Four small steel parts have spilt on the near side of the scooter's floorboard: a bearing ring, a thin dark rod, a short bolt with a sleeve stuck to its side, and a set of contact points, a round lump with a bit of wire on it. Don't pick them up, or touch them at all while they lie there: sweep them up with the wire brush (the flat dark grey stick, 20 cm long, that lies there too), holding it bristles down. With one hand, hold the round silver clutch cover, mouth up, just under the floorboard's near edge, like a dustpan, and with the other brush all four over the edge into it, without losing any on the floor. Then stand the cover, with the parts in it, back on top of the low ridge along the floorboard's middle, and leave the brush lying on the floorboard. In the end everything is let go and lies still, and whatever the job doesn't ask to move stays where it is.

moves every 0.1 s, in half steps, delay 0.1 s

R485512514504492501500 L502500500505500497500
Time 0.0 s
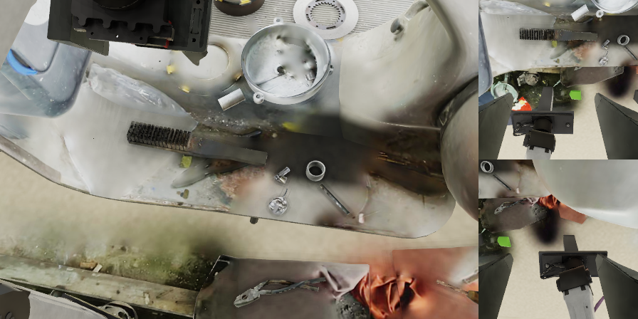C565 R559597296510589544598497482087 L470595330508590543598500482087

R469524526509484504500 L502502500509500494500
R451534536514476507500 L503494497514502489500
R440534533516470508500 L503482493519502485500
R437530529516468508500 L502478491521502485500
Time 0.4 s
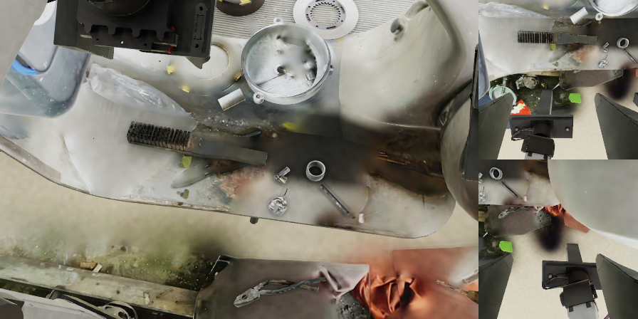C565 R554603302505588548599500489087 L471597330510589545598499481087

R435528528512466507500 L500476490517502486500
R431528531510466506500 L499476488513502487500
R429526531510464506500 L502474491513502487500
R426530534508464506490 L502472489513500487492
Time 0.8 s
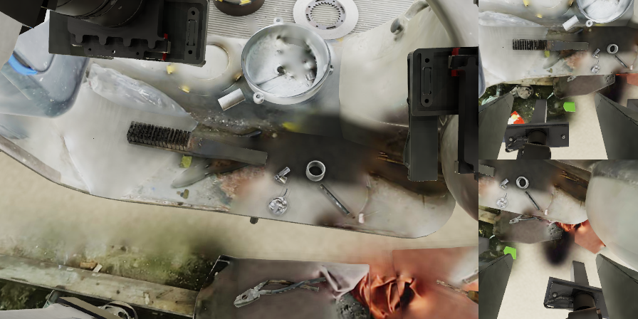C565 R543608309493584555600504506087 L471595329516584552598493480087

R424532534505464505490 L501468487513500487492
R420534535503462503494 L501466487513500487495
R443522521500472502500 L502472491510500489500
R443522521500472502492 L503472493510500489494
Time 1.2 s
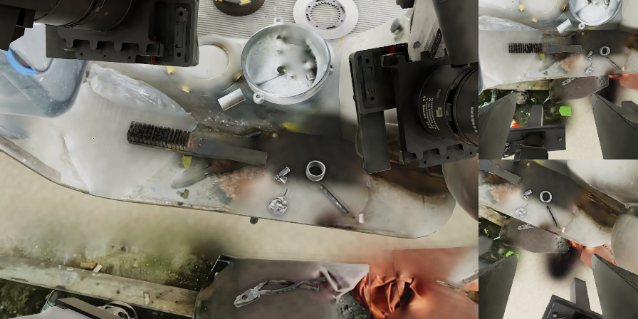C565 R532613316482581555597506523077 L471592327521581555597490478079

R437520529505470505492 L502470491511498487494
R422528537507466504500 L502462489515498486500
R441526522503472503500 L502464489513498487500
R441526520503472503492 L502468489511498487494
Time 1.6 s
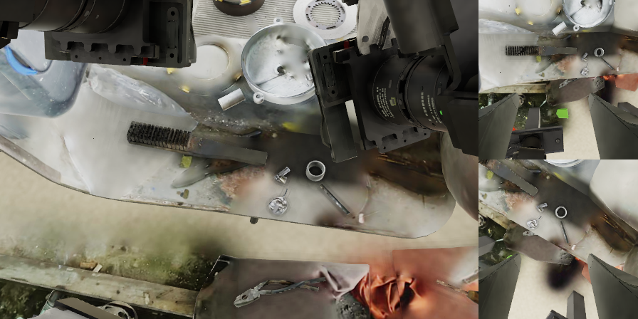C565 R521618322472580554592507538070 L471589325525577558596487477074

R435524528505470505492 L504470491513498485494
R420532535508464506500 L504466489515498484500
R439530520503470503500 L503470487511498485500
R441528518503470503493 L504474489511498485493
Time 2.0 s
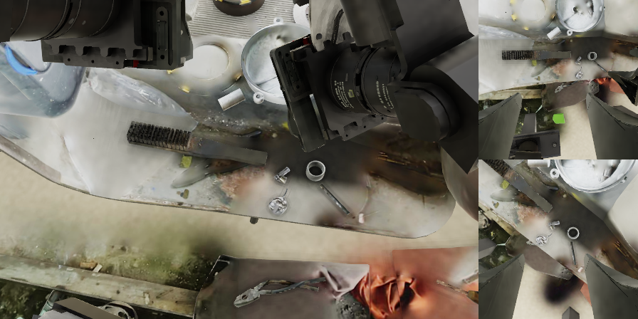C565 R512622328464577553587507548062 L472586324528574561596484475069

R432524524508468506493 L504476491511498485493
R419530531510464508500 L504476489513498485500
R440524516505472505500 L502478489511498487500
R440524514505470505492 L502480489511498487494
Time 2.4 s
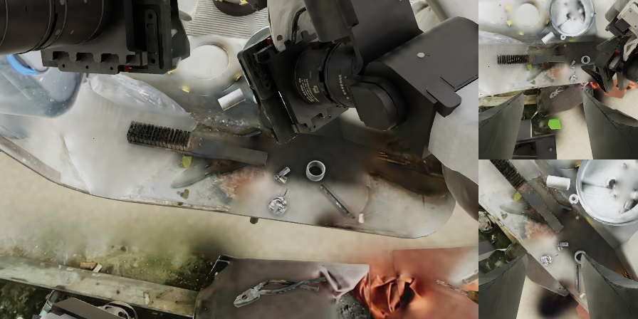C565 R503627333455574550580508560056 L472584322532569565595480474062

R429518521508466508492 L504480489511498485494
R420524525509464510495 L504480489511498485500
R413524524511460510500 L503478487510498483500
R406512530513458513500 L504480489512498483500
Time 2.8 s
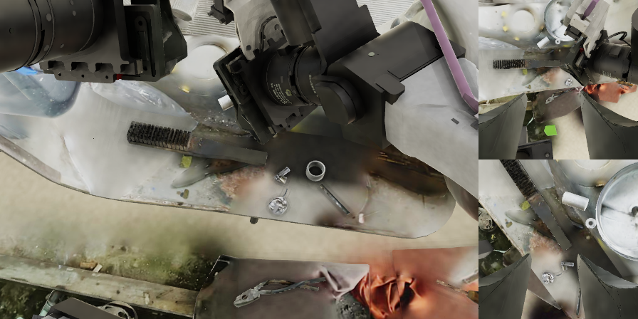C565 R494634337447572544570508570048 L472583321536564568593477473057

R410500527516460515500 L504482489511500485500
R409502525516458515500 L506486490511500485500
R408506521516458515500 L509488496511500485500
R408508521515460513500 L508490498509500486500
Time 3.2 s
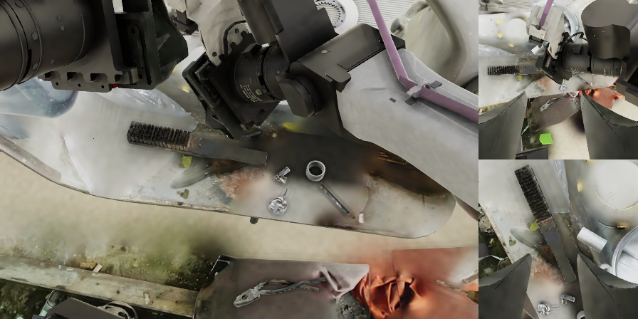C565 R482640341437568537557508582048 L473581319540558571592473471057

R413518514515460513500 L511494504509500486500
R419518513515464513500 L514496507509500486500
R426518509515466511500 L514498507507500486500
R434512507512472509500 L514498505506500488500
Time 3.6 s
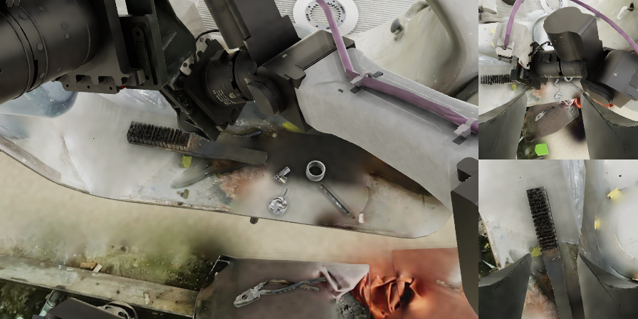C565 R471647344429564529542505591048 L474582321543552574590470469057

R446500506512476509500 L511494504506500490500
R452496505512480509500 L509494504504500491500
R456492506512484507500 L509492504504500491500
R460494503510486508500 L509494504504500491500
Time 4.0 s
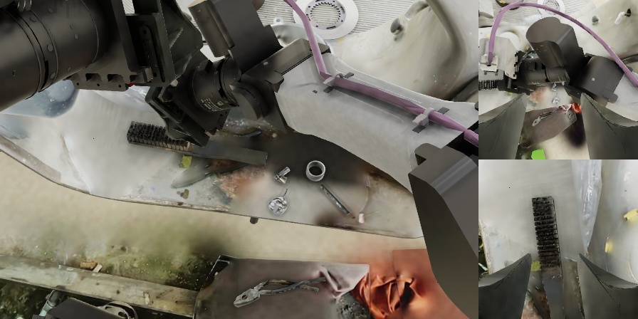C565 R466651344426562524533503594048 L475583322544550575589468469057

R462496503508488506500 L509494502504500493500
R464496504508488506500 L509494502504500493500
R464496504508488506500 L509492502504500493500
R464494504508488508500 L511492502504500493500
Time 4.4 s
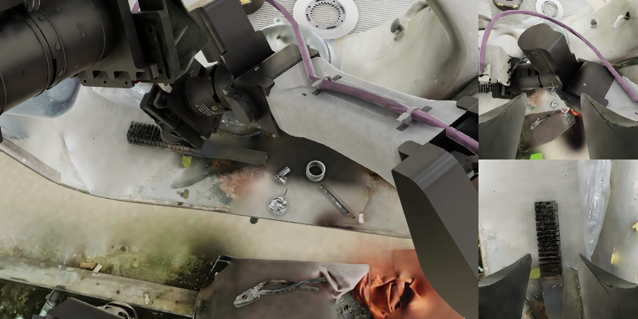C565 R463654344425562522530502596048 L476584324545548575589467468057

R466490504508490508500 L510490500504500493500
R470486505508492506500 L507490496505500495500
R472486502506492507500 L505488495505500495500
R474486504506494507500 L503488495503500495500
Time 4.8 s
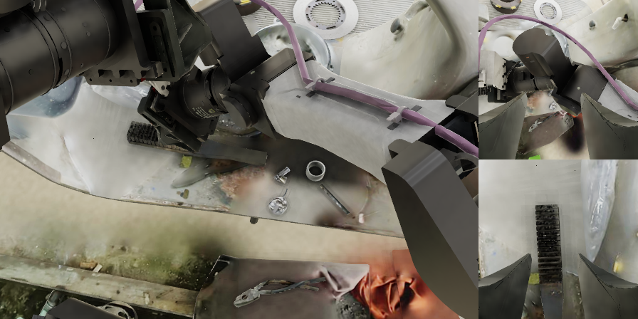C565 R462655344424561522528501596048 L477585324545548575589466468057

R474484504506494507500 L503488497503500495500
R476484504505494505500 L503488497
R476486504503494505500 L503488497
R476486504503494505500 L503488497
R476486504503494505500 L503488497
R478484501503494505500 L503488497
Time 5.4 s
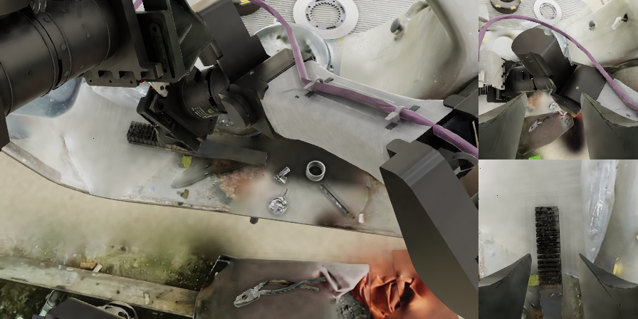C565 R462655344424561522528500596048 L477585324545548575589466468057

R478484503503494505500 L503488497
R482486500503496505500 L503490497
R484490502503496503500 L503492497
R485492499 L501492498
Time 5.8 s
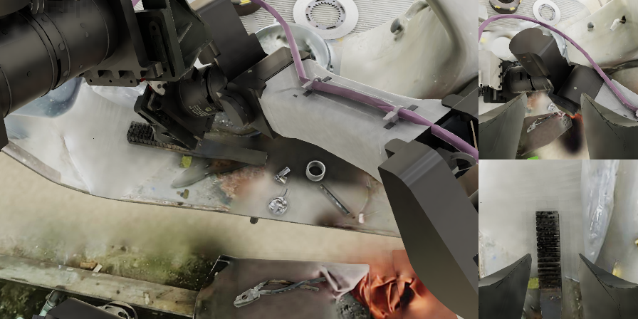C565 R461654344423560522527500596048 L477584324545547576588465468057

R486490501 L501494498
R486492501 L501494498
R486490501 L501494498
R486492501 L501494498
R486490501 L501494498
R486490501 L502494500
R486490501 L500496500
R486490501 L500496500
R486490501 L500496500
R490492500
R490494500 L500496500
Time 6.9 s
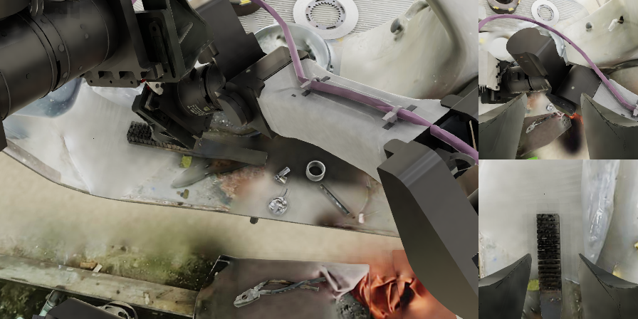C565 R460653344422559521526499597048 L477584324546546576588465468057

R492496500
R475504498503494503500
R461512493503490503500
R464510494503490503500
R470514495503494503500
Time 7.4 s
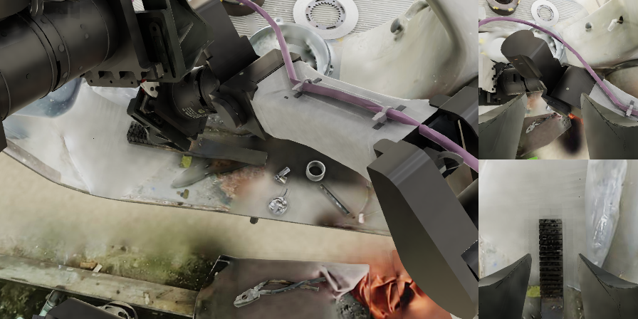C565 R457656343422560519523500597048 L477584324546546576588465468057

R478512503503496505500
R482512504
R488518501
R488516501
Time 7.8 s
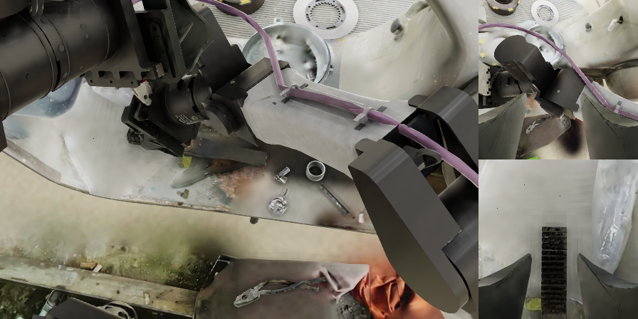C565 R455658344421558519522499597048 L477584324546546576588465468057

R487514499
R489516498
R495514497500500500500
R501514498
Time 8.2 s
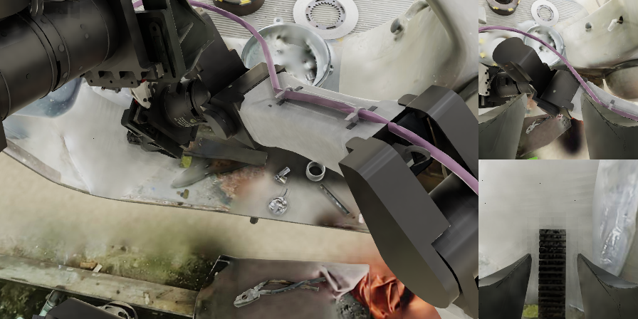C565 R454660344421558519522498598048 L477584324546546576588465468057

R501510498
R503512495
R503512495
R503512495
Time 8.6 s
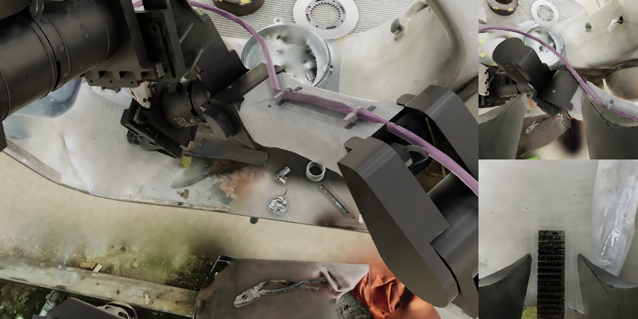C565 R454660344420557519522498598048 L477584324546546576588465468057

R503512495
R503512495
R503512495
R503512495
R503512495
R503512495
R504514493
R503510495
R503508495
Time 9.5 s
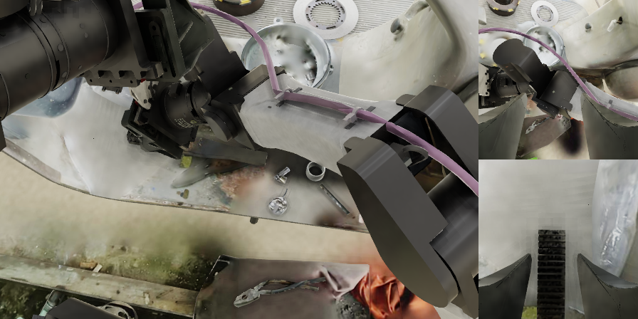C565 R454661344420557519522498598048 L477583324546546576588465468057

R501506496
R501508496
R501506496
R501506496
R501506498
R501506498
R501506496
R501506496
R501508496
R501506498
R501508496
R501508496
R503510493497500497500
R504514491495502495500
R503514493495502495500
R503514493495502495500
R501508498497502497500
R500500502500502500500
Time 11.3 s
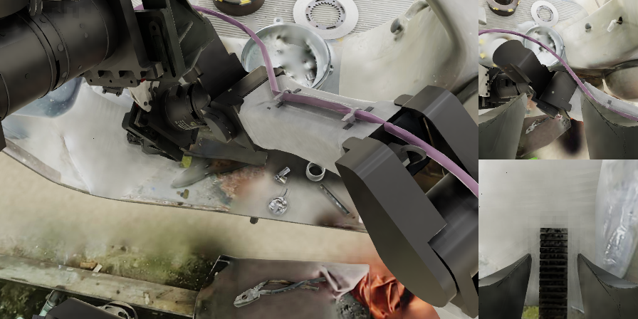C565 R454662344421558519522498598048 L477583324546546576588465468057

R500498500500500500460
R500498500500500500460
R500498500500500500471
R500498500500502500473
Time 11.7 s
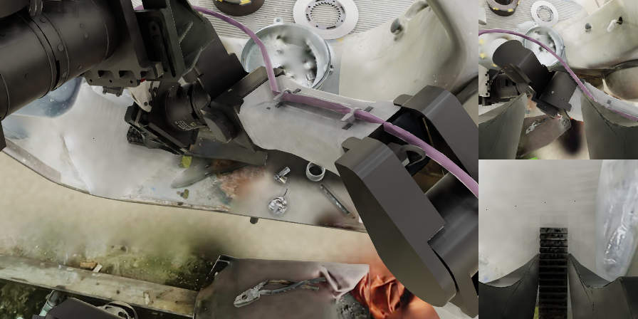C565 R454662344421558519522499598027 L477583324546546576588465468057

R500498500500502500473
R500498500500500500473
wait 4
R503480495
R504460491
R511442487499502502490 L506496492500504492500
R515422484499504504490 L513494485500508484500
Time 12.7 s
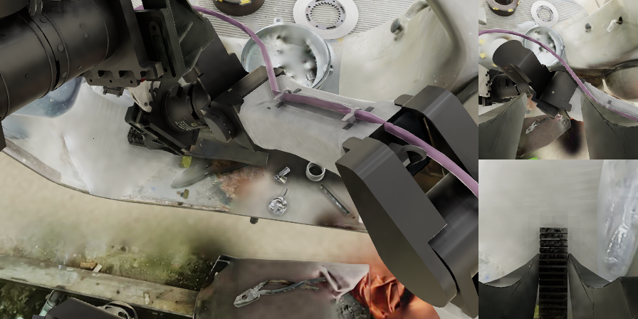C565 R455662343422560517522500598028 L477583324547545576588465467057

R524396488499512515490 L521496477498510474500
R534372494497518523490 L529508473491514471500
R537368500496520528490 L528522479485512473500
R545372506494524534490 L529526485485514471500
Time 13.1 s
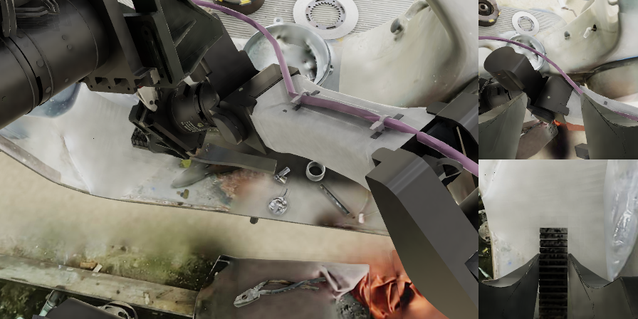C565 R459652339420556520527504596028 L481578320557533575579455460057

R557382507488530538490 L532526486485514471500
R548408501486524530490 L526530488482512477500
R551410496485524532490 L526528488482512477500
R554406494486526536490 L527526492485512473500
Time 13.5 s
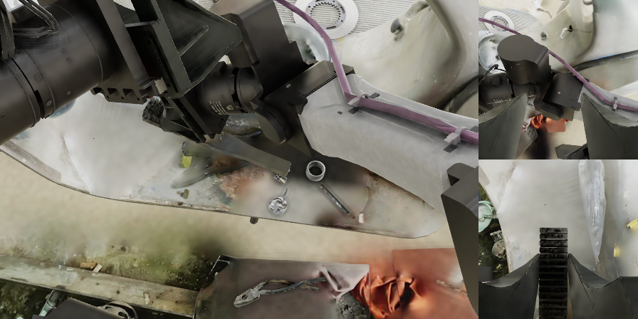C565 R466642341416546528537512592028 L484578318565527571571445456057

R565404487483530541490 L529528491485514471500
R569402488484534545490 L530532489481516470500
R567414480484534545490 L528530487483518469500
R566428476481534543490 L528530487482518467500
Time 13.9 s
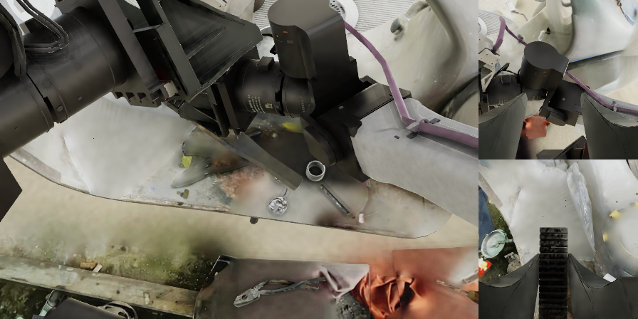C565 R476633340413531539547524585028 L489578317573515566558434451057

R566440474481536543490 L525534486480520468500
R566444476483540543490 L523536486478522468500
R569448478483542543490 L521538491479522470500
R570448484485544542490 L517540492479524470500
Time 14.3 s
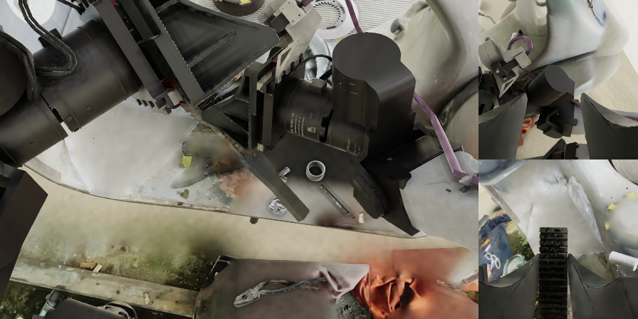C565 R486627333416514552553542574028 L493578316582499558537425445057

R575446487486544544490 L514544497477524472500
R578446490488544546490 L510548500473524473500
R582440491487542548490 L507554504472524476500
R585438493487540548490 L505562513468524477500
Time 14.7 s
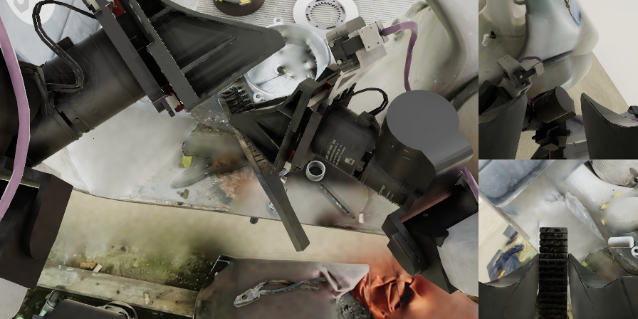C565 R497623329425502566555557561028 L495579316586484548518421441057

R589430495487538550490 L503570520464524480500
R589424495490536552490 L499574523461522480500
R566438501493526539490 L498566519462516488500
R564434499493524541490 L495566515462516488500
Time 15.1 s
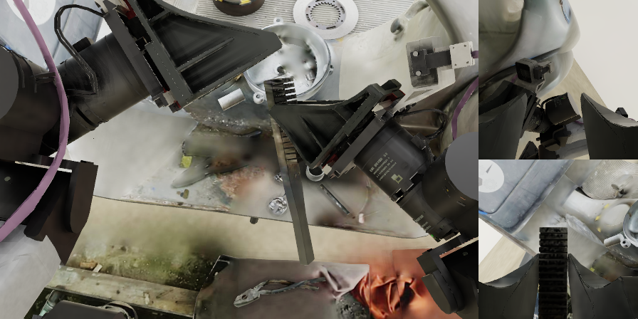C565 R509616327437491577550571549028 L496585320589478539503415447057

R567430499492524545490 L492566516468516487500
R572420500491526551490 L491572514466516485500
R562420502491526551490 L493576514460514489500
R548440505491520541490 L494562510465510492500
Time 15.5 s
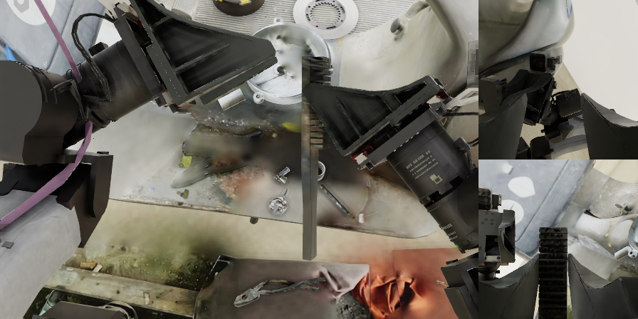C565 R516608326446484583541581542028 L496590321590473534493414450057

R537444510492520537490 L495550505472506494500
R529442512496518534490 L495544505476504495500
R526434513500518533490 L497542505479502497500
R521426510503516530490 L497542507479502499500
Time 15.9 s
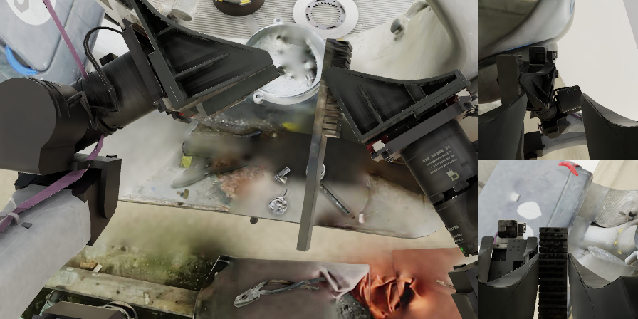C565 R520605328457483589530590532028 L496594321590471532486411457057

R515426505506514525490 L497538507482500500500
R511428504509512522490 L499534506484500502500
R509430504509512522490 L501532504486500501500
R508432506509512521490 L501532504488498501500
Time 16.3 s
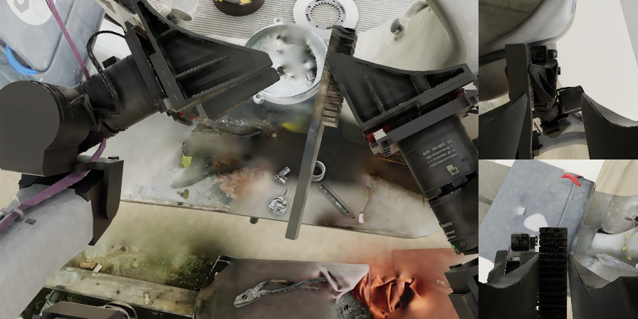C565 R520603328461482590525592529028 L496595321590471532486410460057

R506432507507512521490 L501534504488498501500
R506438509507512521490 L503532503488498501500
R508448506506510517490 L501530506488498501500
R512458506505508513490 L501528506488498501500
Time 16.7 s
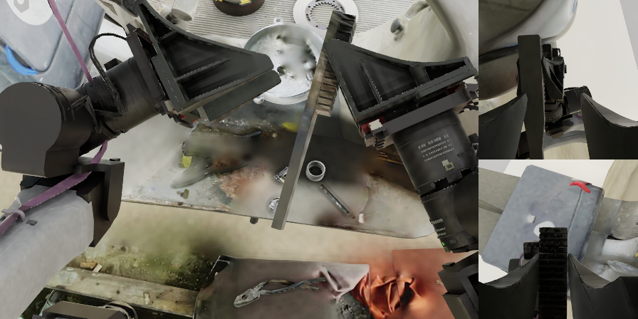C565 R519599329465479591521593529028 L497595321591472532486409460057

R511456504509506510490 L499528506488498501500
R511456502508506508490 L499528506488498501500
R509456502508504508490 L499528506488498501500
R508456500508504508490 L499528506488498501500
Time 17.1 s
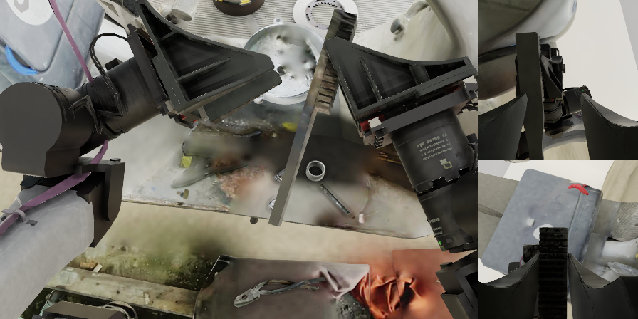C565 R519599329467480592520594528028 L497595321591472532485409460057

R508456500508504508490 L499528506488498501500
R508456500508504508490 L499524506490498500500
R508456500508504508490 L499522506492498500500
R508456500508504508490 L499520506492498500500
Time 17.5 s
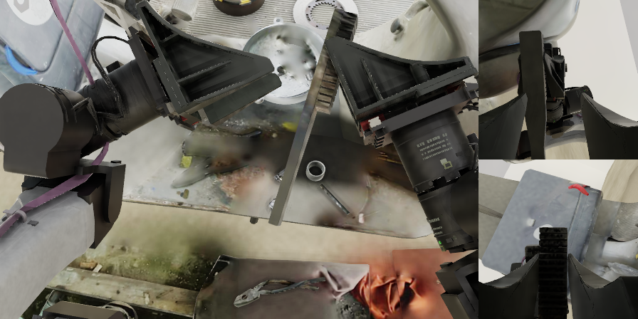C565 R519599329467479592520594528028 L497597321591472532486409462057

R508456500508504508490 L499518506492498500500
R508464498508504506490 L499518504492498500500
R505476497505502505490 L499518504494498499500
R503484497 L499518504494498499500
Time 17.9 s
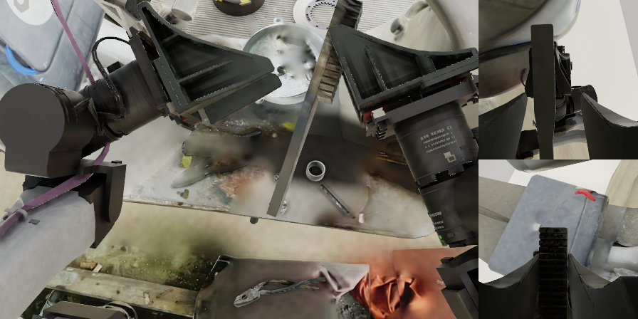C565 R520596330469477592518594530028 L497597321591472532486409462057

R503486495 L499518504492498500500
R503486495 L499518504492498500500
R501486496 L499518504492498502500
R503486495 L499518504492498502500
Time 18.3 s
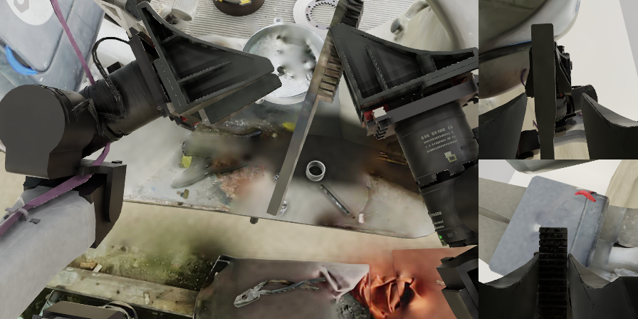C565 R520596330469477592518594530028 L497597321591472532485409462057

R503486495 L499516504492498502500
R501486496 L499514502
R503486495 L499512502
R503486495 L499512502
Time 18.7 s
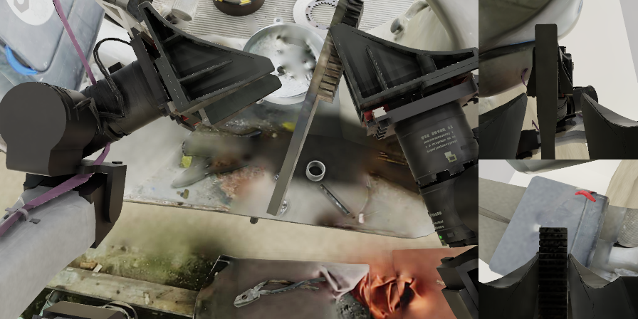C565 R520596330469477592518594530028 L497598321591473533486408464057

R503486495 L499512502
R501486496 L499512502
R503486495 L499512502
R501488496 L499512502
R501488496 L499512502
R501488496 L499508502
R501488496 L500506502
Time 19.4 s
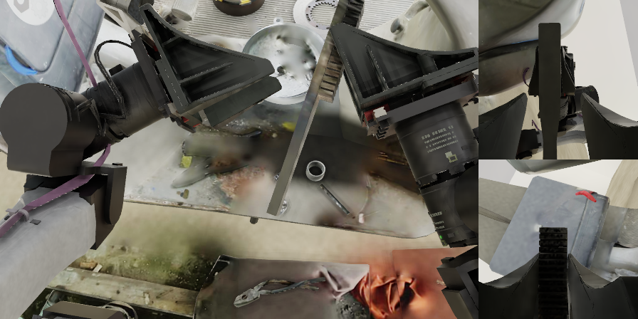C565 R520595330469476592518594530028 L497599321591474533486407465057

R501488498 L500502500
R501488496 L500502500
R501488496
R501488498
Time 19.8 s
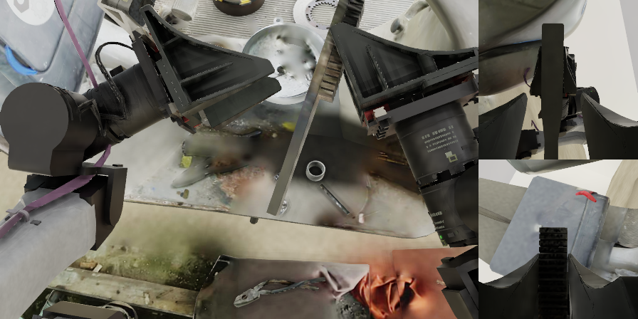C565 R520595330469476592517594530028 L497599321590474534486407466057

R501488498
R501488496 L514498497504498499500
R501490496 L530496495
R501490496 L525496494
R501490496 L522492497508496498500
R501490498 L520490497508496498500
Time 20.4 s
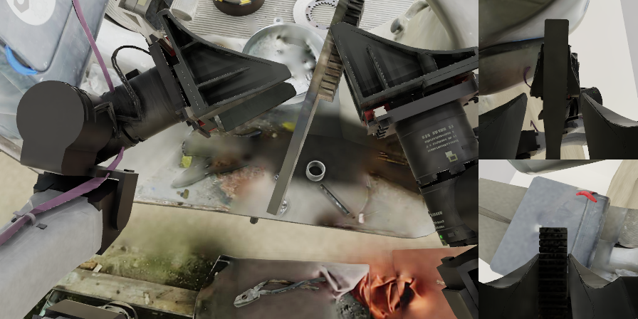C565 R520595330469476592517594530028 L501600320591474533486407467057

R501490496 L521492495506498499500
R501492498 L518492496506496499500
R501492498 L516490496506496499500
R501492498 L514490497506498499500
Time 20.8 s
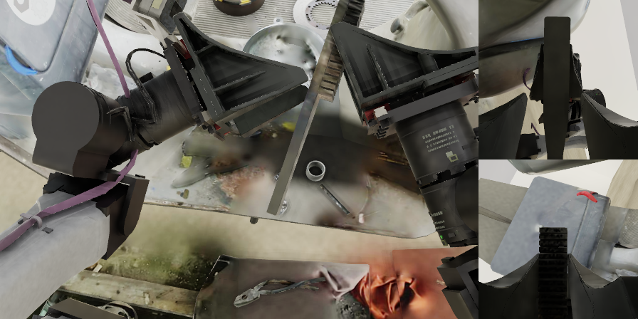C565 R520595330469476592517594530028 L505600319591474534486407466057

R501492498 L515490494
R501492498 L515490494
R501492498 L511490495
R501492498 L504488499
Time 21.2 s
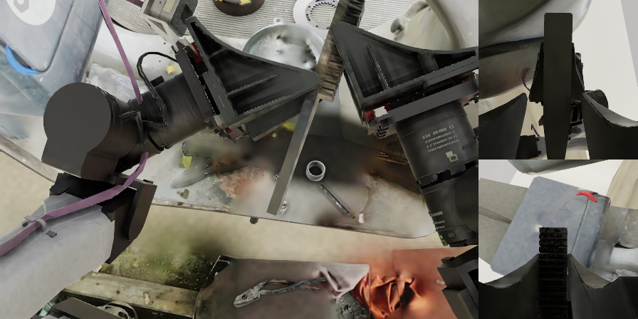C565 R520595330469476592517594530028 L507600319591474534486407466057

R501492498 L502488500
R501494498 L501488498
R500496498 L501488498
L501488498
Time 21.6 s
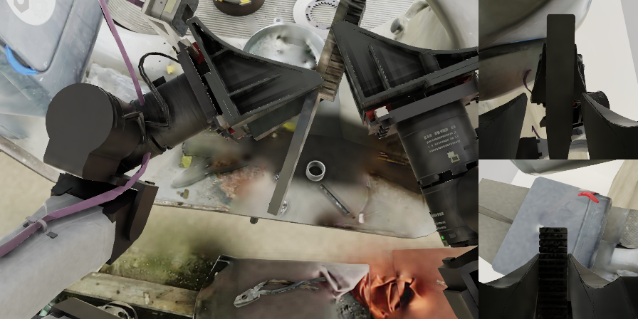C565 R520594329469475592517594531028 L507600319590474534486407465057

L501488498
L501488498
L501488496
L501488498
L501488498
L501490498
L501490498
L501490498
L501490498
L501490496
L501490498
L501490498
L501490498
L501490498
L500490498
L500490498
L500490498
L500490498
L500490498
L500490498
L500486500
L500482500504500499500
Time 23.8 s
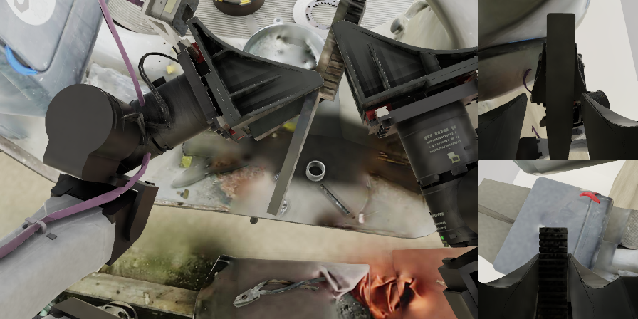C565 R520594329469475592517593531028 L507600318590473534486408465057

L500484500
L500488500
L500498502
L502504501
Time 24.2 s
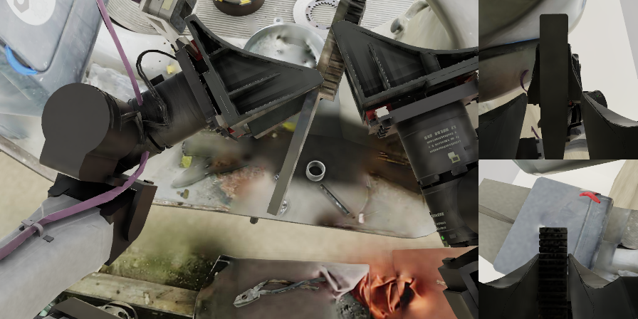C565 R520594329469475592517593531028 L507598318590473534486408463057

L502504501498500500460
L503506503498500500460
L501506504496500501460
L501506504496500501473
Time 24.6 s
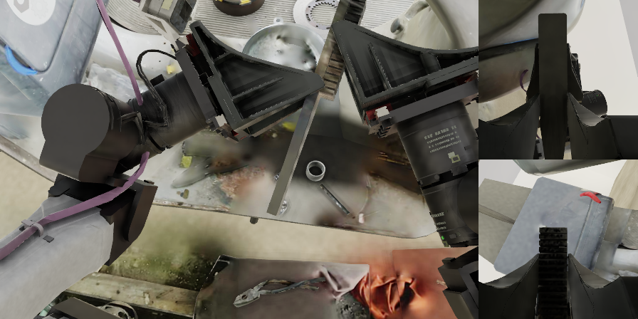C565 R520594329469475592516593531028 L507598318590472533485408463027

L501506504498500500474
L501506504498500500474
L501506504
L501506504
L501506504
L501506504
L501506504
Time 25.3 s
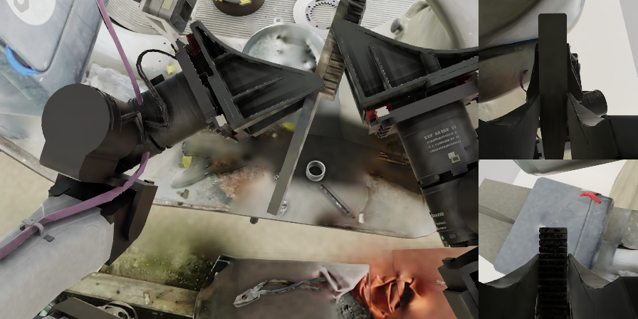C565 R520594329469475592517593531028 L507598318590472533485408463027

L501506504
L501506504
L501506504
L500504502
